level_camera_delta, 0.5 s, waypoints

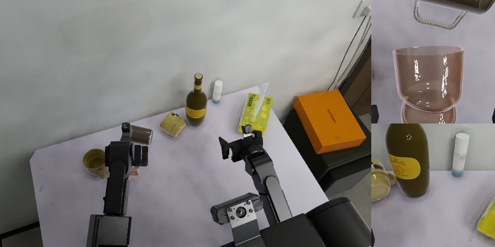R 193 1030 616, -36 36 86, 93 2 37, 99. L -171 1086 549, 1 95 32, 100 -2 1, 94. Camera 1188, 2 84 54, 100 -2 0

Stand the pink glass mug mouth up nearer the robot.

L495499503499498501502
